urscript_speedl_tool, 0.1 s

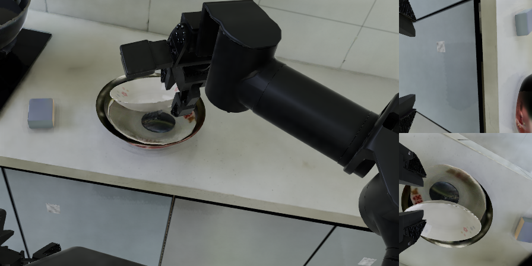R 31 521 615, -16 90 41, -37 -44 82, 37. L -212 771 414, 22 58 78, 97 -4 -24, 82. Camera 708, 12 70 70, 99 -17 0

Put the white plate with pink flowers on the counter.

speedl(in_tool([0.018, 0.023, 0.002, 0.02, 0.00, -0.12]), a=5) # right
rq_move(144) # right
speedl(in_tool([0.000, 0.000, 0.000, 0.00, 0.00, 0.00]), a=5) # left
rq_move(0) # left
